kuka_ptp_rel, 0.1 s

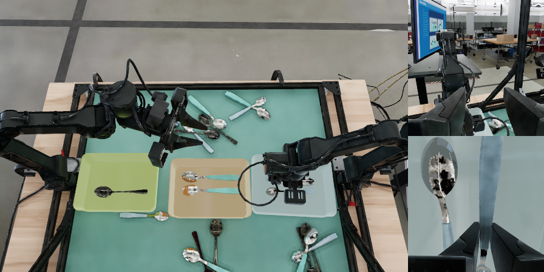R joints -1 79 36 -47 0 4, 2 -271 25, 1 0 -100, 100 -7 1, 9. L joints 12 81 61 21 29 -1, 7 7 368, -30 -95 1, -95 30 0, 33. Camera -290 -16 1016, 42 2 -91, 0 -100 -2

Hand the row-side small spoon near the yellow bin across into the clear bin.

R: PTP_REL {A1 -0.20, A2 0.09, A3 0.20, A4 -0.44, A5 -0.01, A6 -0.14}
R: GRIP(0.0)
L: GRIP(33.8)
